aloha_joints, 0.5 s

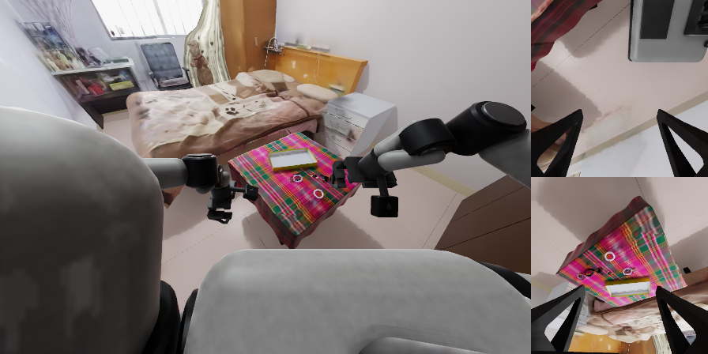R joints 50 98 99 -142 19 -50 -88, 337 -186 322, 28 2 -96, -1 100 1, 89. L joints -53 74 -75 -142 -6 58 -58, 332 182 190, -4 -1 -100, -100 -1 4, 89. Torso joints 440. Base. Camera 68 57 642, 68 -1 -73, 0 -100 1
[-0.926, 1.289, -1.312, -2.479, -0.098, 1.016, -1.006, 0.99, 0.878, 1.719, 1.725, -2.481, 0.331, -0.880, -1.535, 0.99, 0.440, 0.000, 0.000, 0.000]

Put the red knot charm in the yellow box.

[-0.926, 1.289, -1.312, -2.479, -0.098, 1.016, -1.006, 0.99, 0.878, 1.719, 1.725, -2.481, 0.331, -0.880, -1.535, 0.99, 0.440, 0.017, -0.018, 0.031]
